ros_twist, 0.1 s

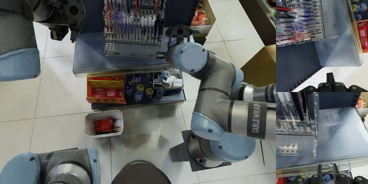R 388 -220 689, 61 -13 -78, -19 -98 1, 22. L 414 138 885, 56 -7 -83, -78 31 -55, 1. Camera -21 -15 1250, 41 -6 -91, -15 -99 0

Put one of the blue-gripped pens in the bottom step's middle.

right_twist: {linear: {x: 0.045, y: 0.042, z: -0.117}, angular: {x: -0.01, y: -0.06, z: -0.07}}
right_gripper: {position: 0.022}
left_twist: {linear: {x: 0.087, y: -0.207, z: -0.085}, angular: {x: 0.96, y: -0.22, z: -1.46}}
left_gripper: {position: 0.001}
